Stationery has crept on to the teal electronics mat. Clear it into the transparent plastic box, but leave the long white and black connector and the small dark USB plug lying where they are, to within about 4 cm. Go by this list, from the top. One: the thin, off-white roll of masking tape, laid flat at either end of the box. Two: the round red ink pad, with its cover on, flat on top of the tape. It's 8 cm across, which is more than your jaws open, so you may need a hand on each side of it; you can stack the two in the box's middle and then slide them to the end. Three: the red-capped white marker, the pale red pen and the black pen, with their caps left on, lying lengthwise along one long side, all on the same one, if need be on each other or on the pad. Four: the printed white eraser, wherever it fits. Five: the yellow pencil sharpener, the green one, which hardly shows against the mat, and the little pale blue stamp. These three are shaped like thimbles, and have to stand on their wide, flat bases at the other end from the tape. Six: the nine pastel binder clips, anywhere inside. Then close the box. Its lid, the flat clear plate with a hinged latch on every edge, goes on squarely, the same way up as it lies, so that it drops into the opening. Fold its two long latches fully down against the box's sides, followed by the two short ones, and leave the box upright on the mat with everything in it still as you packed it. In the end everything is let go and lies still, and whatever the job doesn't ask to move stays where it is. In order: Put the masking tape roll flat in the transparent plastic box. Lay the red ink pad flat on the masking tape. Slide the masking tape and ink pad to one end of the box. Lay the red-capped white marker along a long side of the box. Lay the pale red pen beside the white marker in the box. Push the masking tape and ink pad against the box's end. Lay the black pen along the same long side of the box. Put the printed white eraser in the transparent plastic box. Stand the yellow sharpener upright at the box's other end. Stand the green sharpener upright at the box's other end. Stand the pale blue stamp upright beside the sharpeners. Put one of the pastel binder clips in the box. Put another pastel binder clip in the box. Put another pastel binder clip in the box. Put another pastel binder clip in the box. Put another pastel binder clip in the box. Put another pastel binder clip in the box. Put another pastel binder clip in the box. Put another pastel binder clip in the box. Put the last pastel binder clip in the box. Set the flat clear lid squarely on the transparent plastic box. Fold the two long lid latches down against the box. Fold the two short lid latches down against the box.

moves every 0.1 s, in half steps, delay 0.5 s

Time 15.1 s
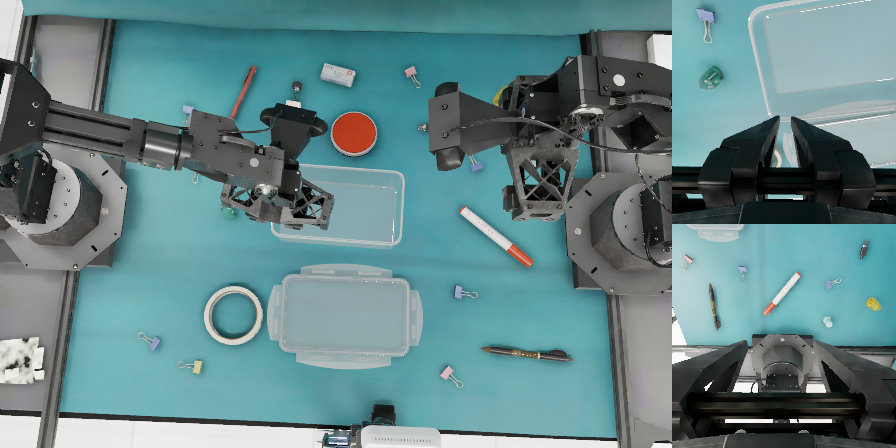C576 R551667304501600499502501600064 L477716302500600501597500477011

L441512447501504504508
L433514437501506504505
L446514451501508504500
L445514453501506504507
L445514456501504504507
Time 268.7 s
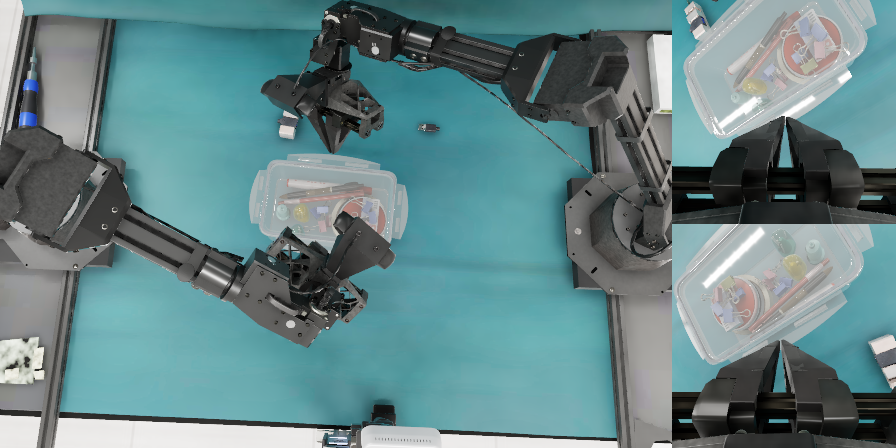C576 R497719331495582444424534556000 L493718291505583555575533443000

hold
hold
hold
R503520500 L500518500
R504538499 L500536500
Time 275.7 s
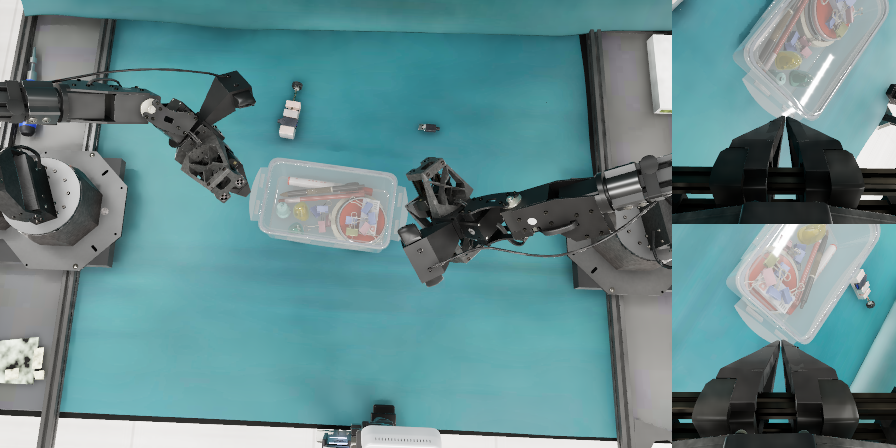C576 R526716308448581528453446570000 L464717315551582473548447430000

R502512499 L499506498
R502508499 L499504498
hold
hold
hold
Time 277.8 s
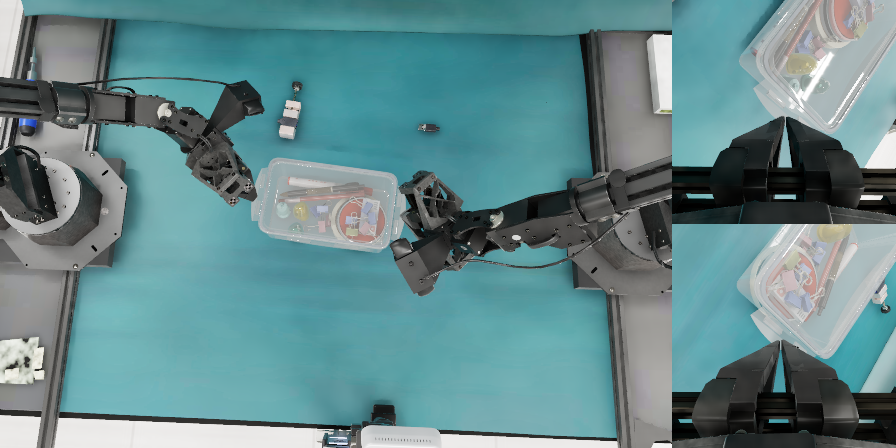C576 R524727307450581529451446568000 L466727316550582472548447430000

R492494506 L506498498
R486496505 L513496498
R480492503 L519494498
R478492504 L522492499
R478492504 L523490500
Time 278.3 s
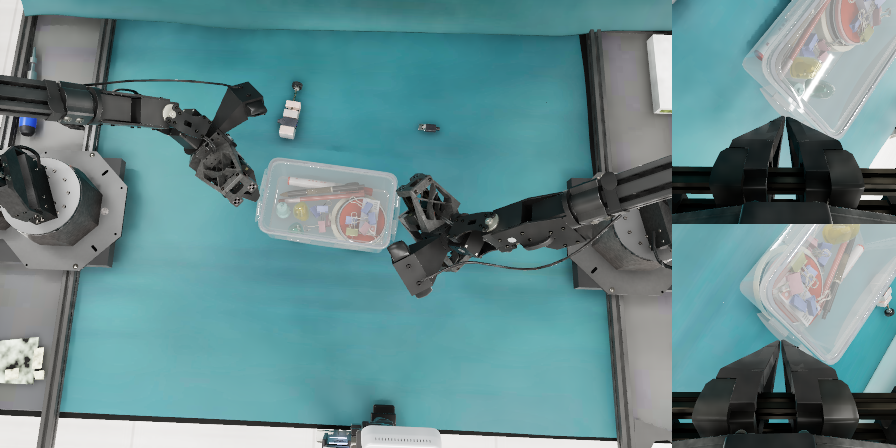C576 R524728307450582529450446568000 L466728316550582472549446431000

R476490505 L526490501
R478488504 L523488500
R475484504 L524484499
R477484502 L524484499
R478486504 L524484499
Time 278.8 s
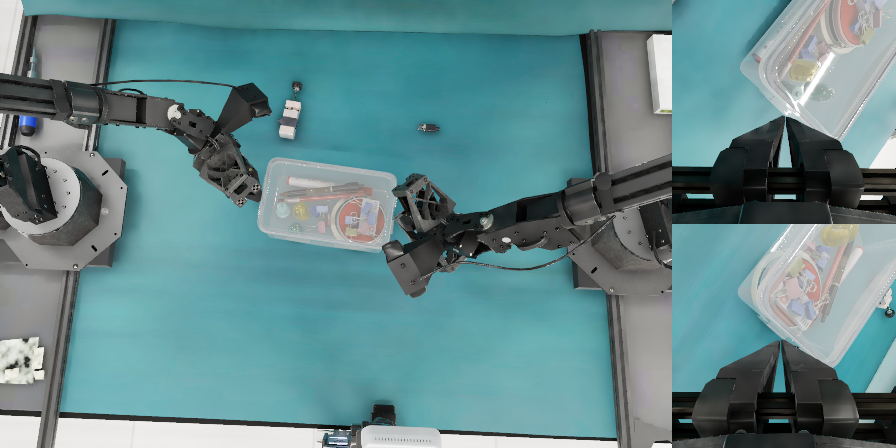C576 R523728307451582529451447569000 L467729316549582472549447431000

R477484502 L524484499
R477484502499498506500 L524484499
R477484502501498504500 L524482499498498494500
R477484502500498507500 L524484499
R477484502500498507500 L524484499
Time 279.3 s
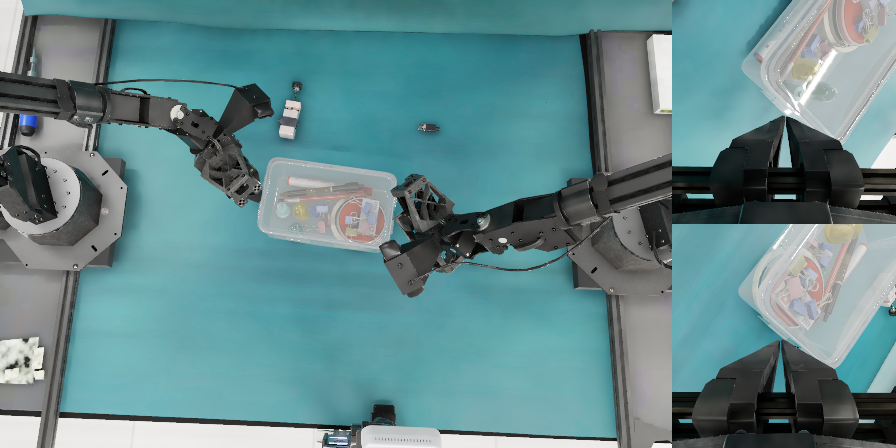C576 R523729307452583529451447569000 L467729316548583471549448431000

R477484502502496506500 L524482499501498494500
R477484502502496506500 L524482499501498494500
R477484502502496506500 L524482499500500493500
R487484502500498507500 L514482499500500493500
R497484502500498507500 L504482499500498493500
R507484502501496504500 L497480500500498493500
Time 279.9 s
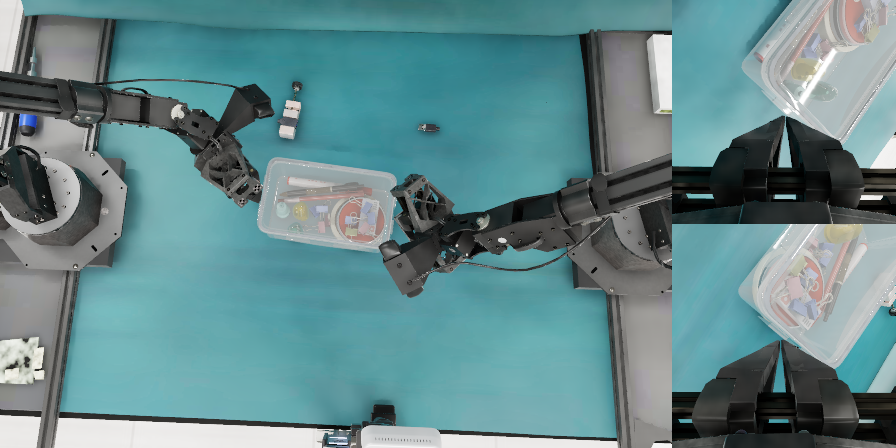C576 R522729307452583529451447569000 L467729316547583471550447431000

R514484502 L489482498501498494500
R518466504500500503514 L483464500502500496514
R518446504501500502505 L484444502500500497505
R531420502496500495519 L471418502504498505519
R543406498493500488516 L459400505508496511516
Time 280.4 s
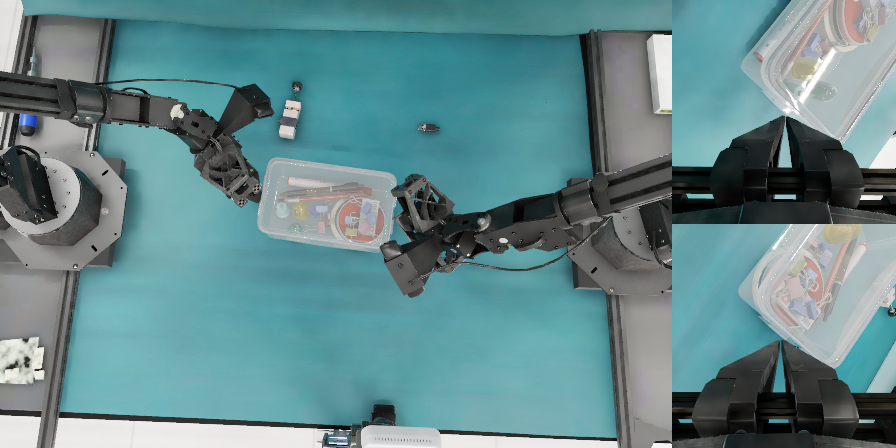C576 R523728307451582529451446569000 L467728315549582471549447431000

R551398495487500482540 L452392509515498514540
R555398494483500480532 L445396506517500520531
R545420497485502484530 L457418502515502516530
R532442496489502488515 L470440503513502510515
R513466498494502495507 L487464502508500504507
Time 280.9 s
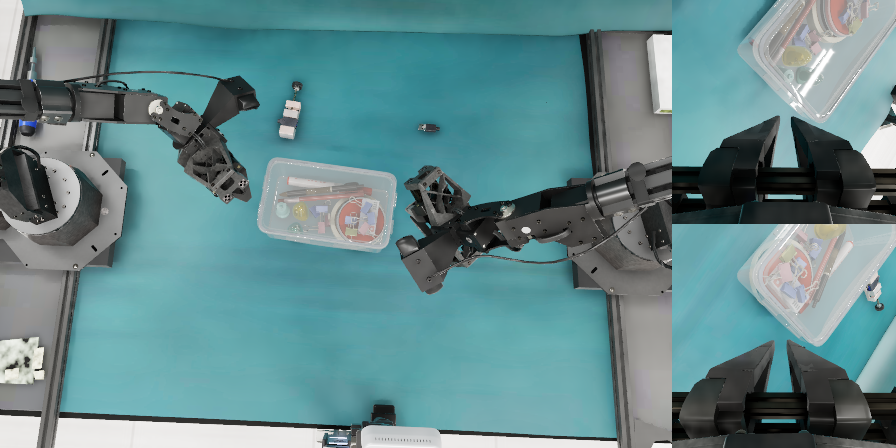C576 R530714307455585527445450567027 L460715315545585473554450433027

R502482499 L500476503
R497490500 L506486501
R494490502 L507488502
R496492501 L507488502
R494490502 L507488502
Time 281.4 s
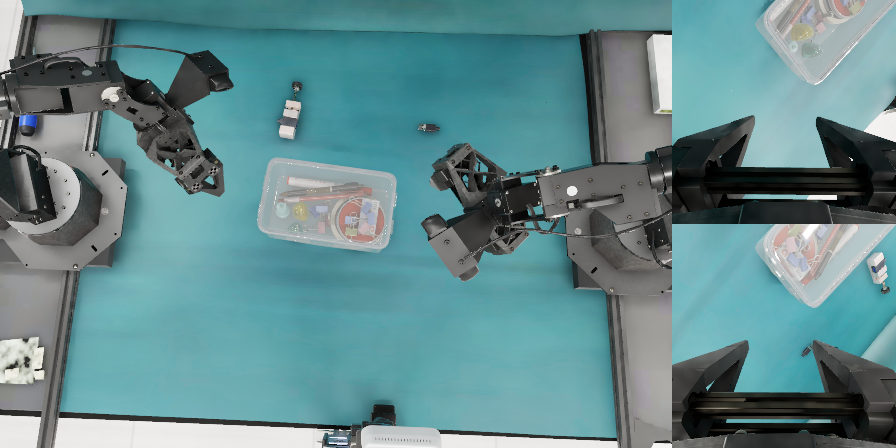C576 R538702306464591520441461571063 L451702315535591479559461429063

R496494501 L506490501
R497496500 L503494500
L503496500
hold
hold
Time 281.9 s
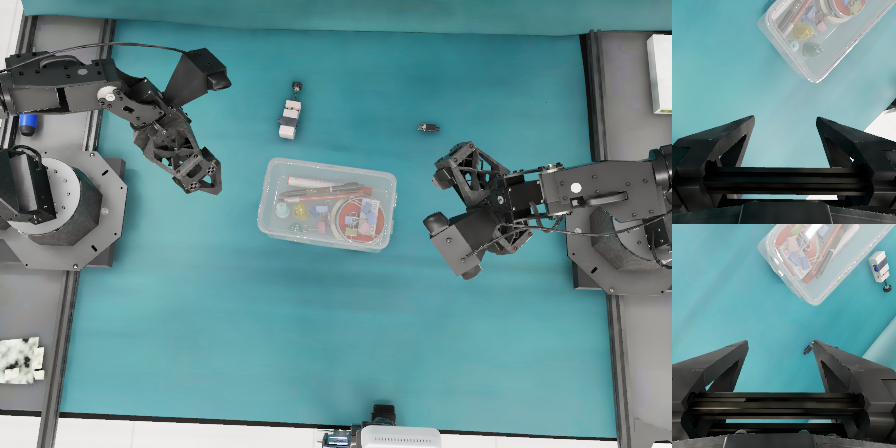C576 R538701306464591520441461571063 L452701315536591480559461429063

hold
hold
hold
hold
hold
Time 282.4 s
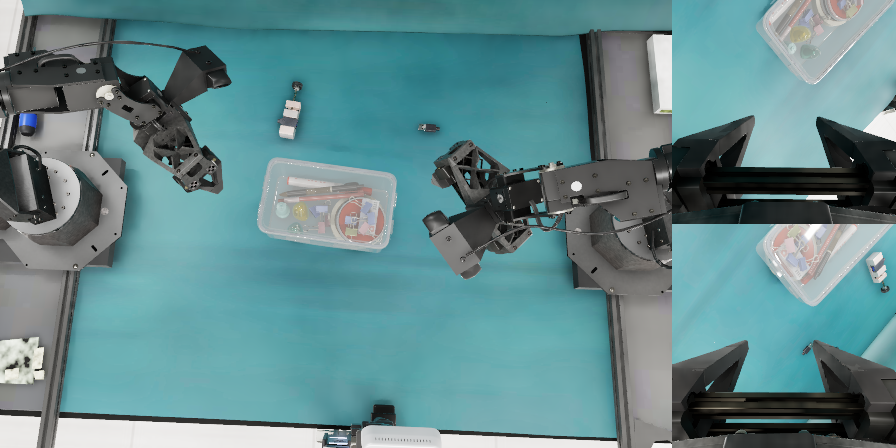C576 R538700306464591520441461571063 L452701315537591480559461429063

hold
hold
hold
hold
hold
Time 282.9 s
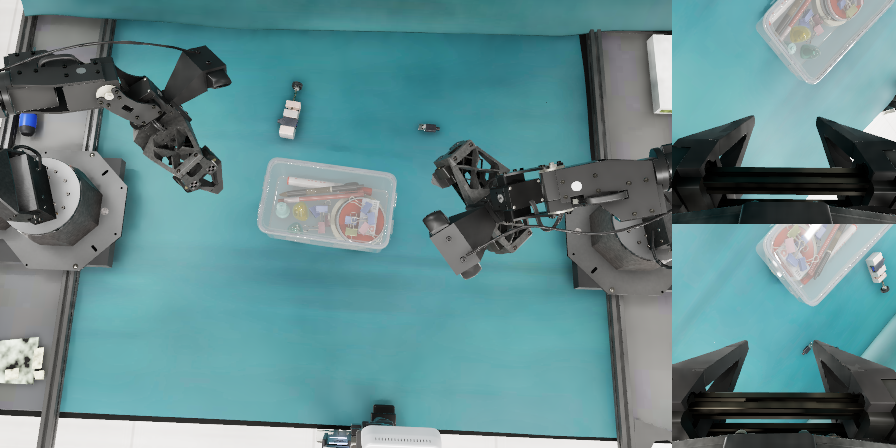C576 R538700306464591520441461571063 L452701315537591480559461429063

hold
hold
hold
hold
hold
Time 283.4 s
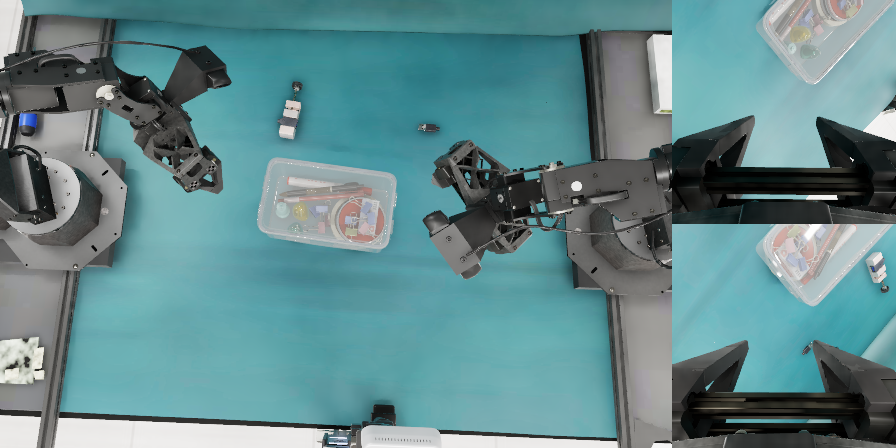C576 R538700306464591520441461571063 L452701315536591480559461429063

done
